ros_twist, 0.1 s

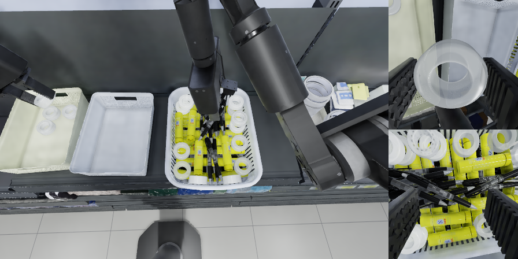R 507 -242 175, -11 -25 -96, -98 16 7, 52. L 537 184 185, 1 -45 -89, 6 -89 45, 48. Camera 256 -177 554, 45 -3 -89, -3 -100 2

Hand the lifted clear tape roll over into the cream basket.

right_twist: {linear: {x: 0.019, y: -0.182, z: -0.082}, angular: {x: -1.13, y: -0.02, z: -0.02}}
right_gripper: {position: 0.051}
left_twist: {linear: {x: 0.021, y: 0.102, z: -0.110}, angular: {x: 1.09, y: 0.01, z: 0.02}}
left_gripper: {position: 0.036}
